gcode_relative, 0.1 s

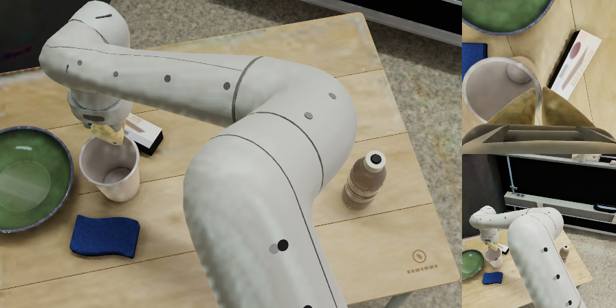R 616 269 116, 0 0 -100, 100 -1 0, 9. Camera 155 23 1071, 42 4 -91, 9 -100 0

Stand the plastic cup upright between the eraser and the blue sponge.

G91 G1 X-0.5 Y-0.3 Z-1.5 A-0.1 B0.2 C0.0 S32.2
